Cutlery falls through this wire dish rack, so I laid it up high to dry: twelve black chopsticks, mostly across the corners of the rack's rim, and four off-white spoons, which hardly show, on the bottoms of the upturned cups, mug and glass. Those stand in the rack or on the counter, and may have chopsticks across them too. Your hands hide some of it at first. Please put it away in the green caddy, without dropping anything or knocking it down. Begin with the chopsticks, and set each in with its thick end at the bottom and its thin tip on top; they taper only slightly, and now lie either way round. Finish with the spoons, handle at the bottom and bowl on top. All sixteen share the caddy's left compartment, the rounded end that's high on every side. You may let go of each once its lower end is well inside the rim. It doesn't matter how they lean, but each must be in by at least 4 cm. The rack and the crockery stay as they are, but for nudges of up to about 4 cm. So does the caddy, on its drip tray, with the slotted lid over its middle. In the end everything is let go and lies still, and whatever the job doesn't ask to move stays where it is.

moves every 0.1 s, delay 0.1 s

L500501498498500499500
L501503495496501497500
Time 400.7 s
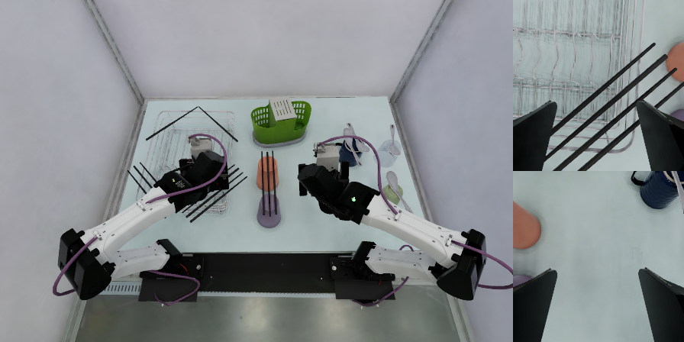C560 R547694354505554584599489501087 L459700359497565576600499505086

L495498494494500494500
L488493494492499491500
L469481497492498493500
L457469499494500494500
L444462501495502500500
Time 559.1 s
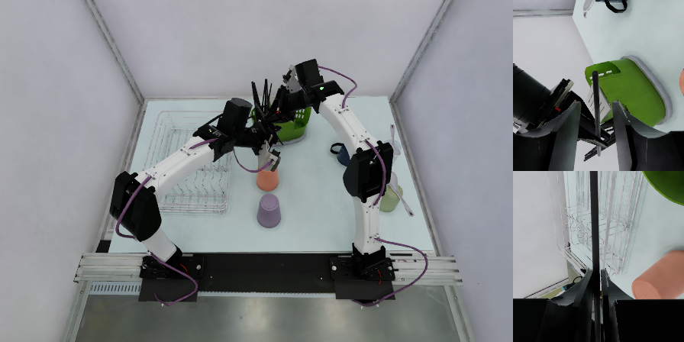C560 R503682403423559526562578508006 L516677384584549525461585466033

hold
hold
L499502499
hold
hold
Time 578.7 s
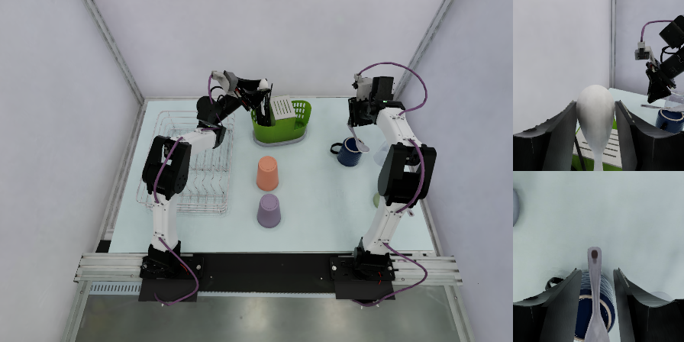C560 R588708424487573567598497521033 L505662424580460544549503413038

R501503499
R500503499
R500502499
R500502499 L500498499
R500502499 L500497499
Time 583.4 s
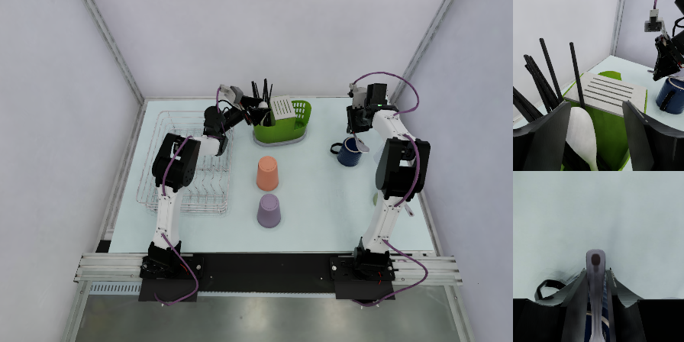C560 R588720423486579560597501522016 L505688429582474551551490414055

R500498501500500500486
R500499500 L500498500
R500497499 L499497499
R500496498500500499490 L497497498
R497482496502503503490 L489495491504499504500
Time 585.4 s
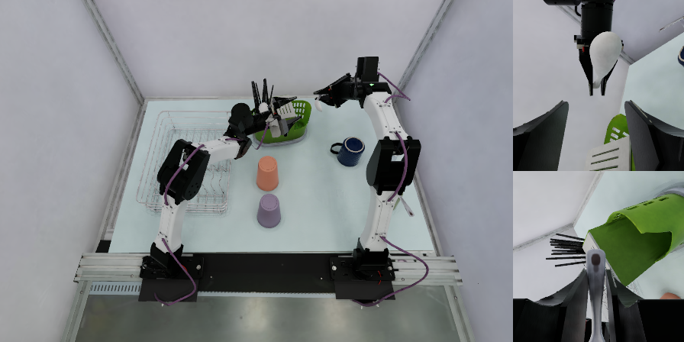C560 R552686436450557565537582456016 L533675410596481521528578444060

R495504499493505505490 L509494493502504501500
R500504499495504503490 L509495492501504500500
R503504500496504502490 L509497492501504501500
R503504500496503501490 L509497492500504501500
R503504500497503501490 L508497492500504501500
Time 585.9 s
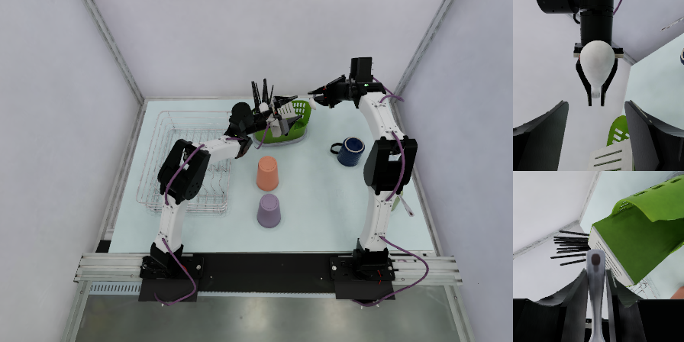C560 R547686435447558562530581450016 L534674410596481521528579445060

R504504500497503500490 L505498495
R503503499497503500490 L501499497
R503503499498502500490
R503503499
R502502499 L499498501
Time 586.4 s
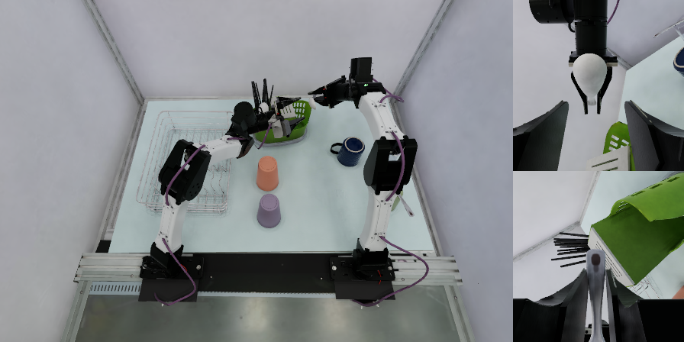C560 R547687435448559562528580447016 L536674408597482517525579444060

R501502499 L499498501
R500502499 L498498501
R501502499 L498498501
R501502499 L499498501
R500502499 L499498500
L499498500
L499498501
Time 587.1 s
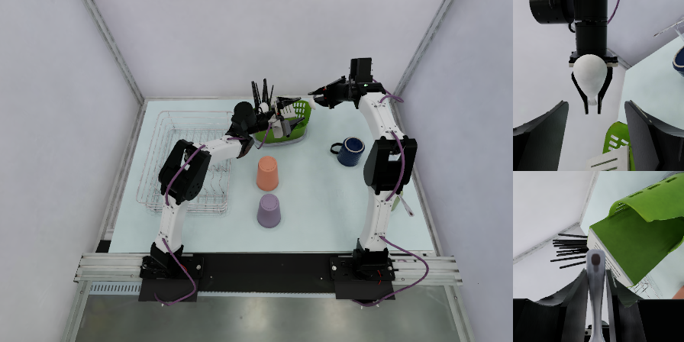C560 R547687435448559562528580447016 L536674408597482517525579444060

L499498500
L500498500
L504496501
L508495502501501499500
L516492504502502498500
L522494505501502499500
L526502504499503500500
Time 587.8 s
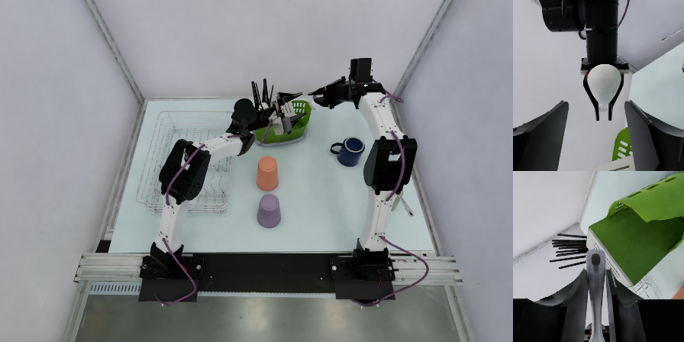C560 R547688435448559562528580447016 L536670409596479516526580446060

L527508503497503501500
L521510503497502502500
L516509503497502501500
L510508502
L507508502
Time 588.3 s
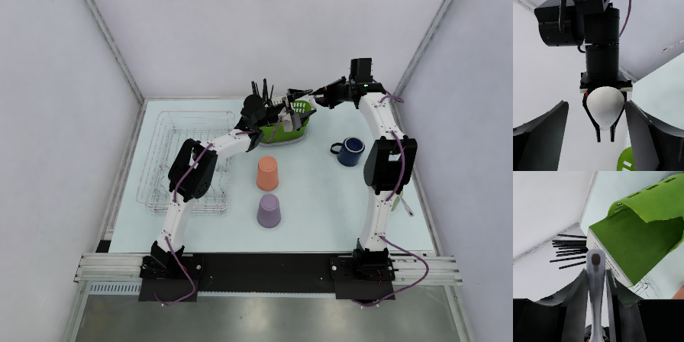C560 R547688435449559562528580447016 L544667410597478512525581447060

L505509502
L505509501
L504509501
L504509501
L504508501
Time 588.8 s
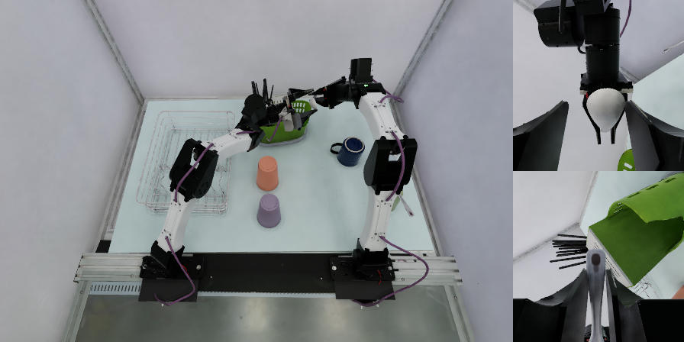C560 R547688435449559562528580446016 L545668410597478512525581447060

L503507500
L502503500
hold
hold
hold
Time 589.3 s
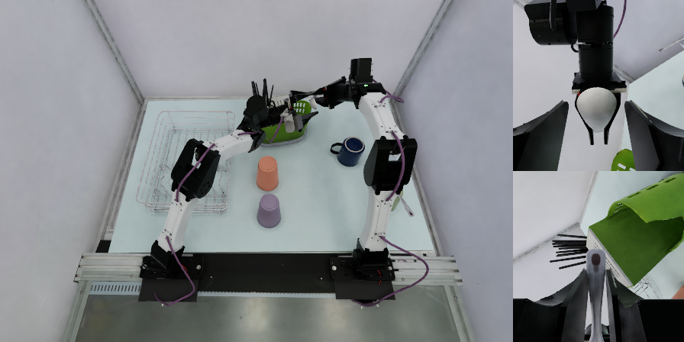C560 R547688435449559562528580447016 L546670410597479512524580445060

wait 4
L499499500501500500460
L499499500501500500460
L499499500501500500460
L499499500501499500462
L499499500501499500462
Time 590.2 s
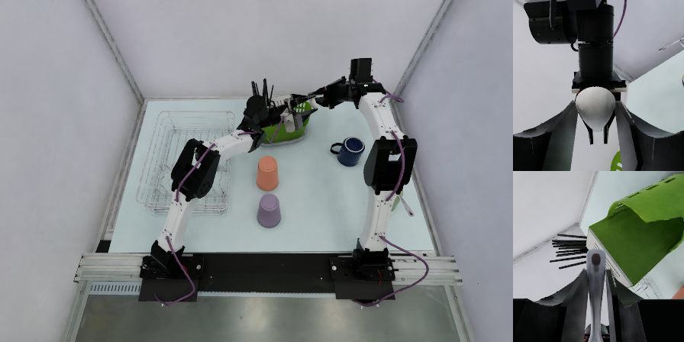C560 R547688435449559562528580447016 L546670410597479512524580445038

L499499500501500500462
R500499500500500500529
R500499500500500500529
R500499500500500500526
hold
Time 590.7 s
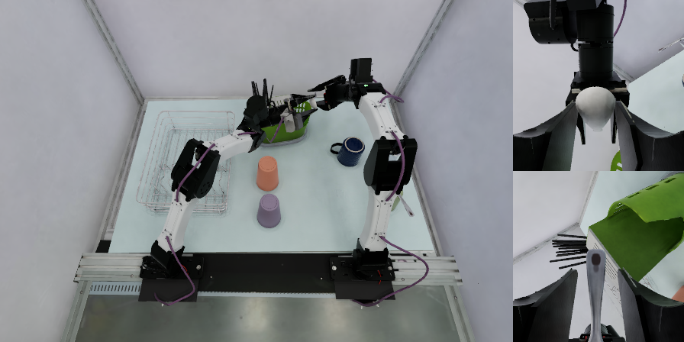C560 R547688435449559562528580447043 L546670410597479512524580445038

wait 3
R501498498
R502496497
R511489490504500496500 L500504499495502502490
R519482484508500492500 L500509498490503504490
R539483480517498480500 L491506498480505507490
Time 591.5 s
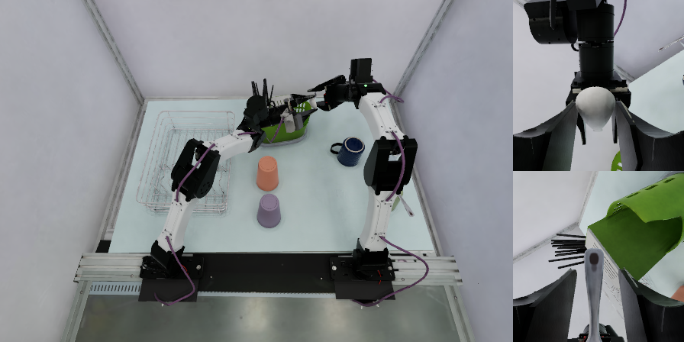C560 R547688434449560561529580447044 L546670410597480512524580444038

R558482483525496470500 L483499496471507509490
R572494492531493457500 L463477498462506509490
R578506502532491449500 L444450502457502507490
R576518507530488443488 L429432508456494503490
R573523508527486440488 L423431510455487501490
